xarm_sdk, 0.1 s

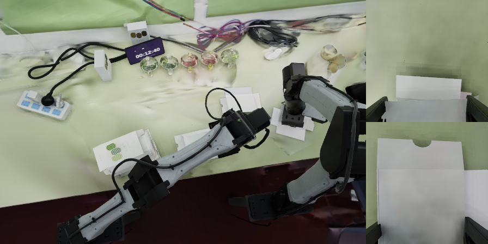R 287 -444 21, -9 -43 -90, -90 42 -10, 68. L 234 -145 52, 20 4 -98, -97 -14 -20, 68. Camera 62 3 809, 31 -4 -95, -14 -99 0
right.set_servo_cartesian([287.4, -444.2, 20.8, -173.5, -25.0, -117.7])
right.set_gripper_position(585)
left.set_servo_cartesian([234.4, -145.4, 51.7, -168.3, 0.5, -81.9])
left.set_gripper_position(587)

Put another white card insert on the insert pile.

right.set_servo_cartesian([287.2, -444.4, 20.8, -173.5, -25.1, -117.7])
right.set_gripper_position(566)
left.set_servo_cartesian([232.5, -143.2, 45.2, -168.2, 0.1, -81.8])
left.set_gripper_position(568)
